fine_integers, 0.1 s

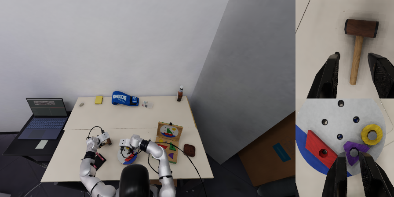R 297 71 110, 1 30 -95, 99 -10 -2, 16. L 382 296 70, 43 -11 -90, -77 -56 -30, 35. Camera -62 -44 1023, 69 -2 -73, -3 -100 0
29728,7129,11046,-21579,-19453,-3115,1573,38235,29586,6979,-25967,14135,-6683,3529

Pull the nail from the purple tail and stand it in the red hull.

30030,6933,11248,-21730,-19502,-3172,1630,38230,29583,6979,-25980,14116,-6680,3590
